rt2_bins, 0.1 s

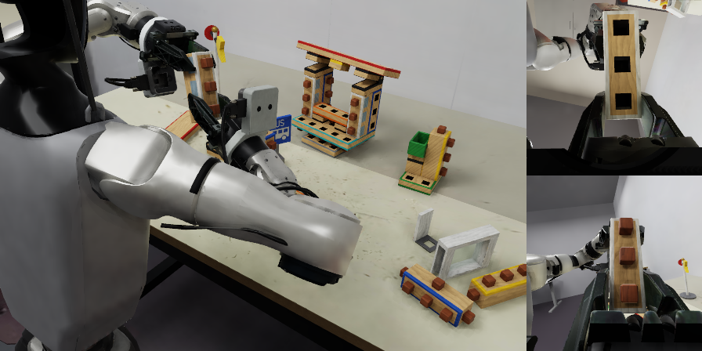R 206 -30 254, 22 89 40, 97 -16 -18, 31. L 216 -17 296, -17 -97 -16, 98 -14 -17, 32. Camera -253 -467 541, 67 49 -55, 59 -81 0

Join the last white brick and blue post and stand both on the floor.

0 128 128 128 129 128 128 255 128 128 128 128 128 128 255
